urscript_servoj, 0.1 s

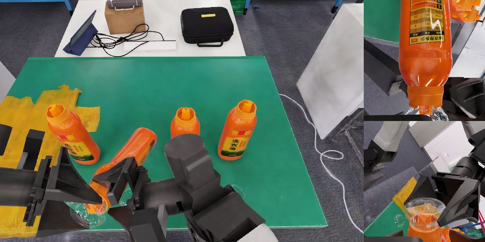R joints 31 73 52 -9 -64 -82, 230 47 304, -15 96 -22, 55 26 79, 74. L joints -8 72 66 -63 55 -48, 191 66 320, 10 -84 -54, 43 -45 78, 63. Camera 108 -92 715, 58 0 -81, 2 -100 1
servoj([0.5484, 1.2721, 0.9068, -0.1596, -1.1213, -1.4281]) # right
rq_move(0) # right
servoj([-0.1354, 1.2540, 1.1496, -1.0918, 0.9523, -0.8304]) # left
rq_move(37) # left

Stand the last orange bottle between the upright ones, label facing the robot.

servoj([0.5761, 1.3054, 0.9011, -0.0981, -1.0959, -1.3836]) # right
rq_move(175) # left
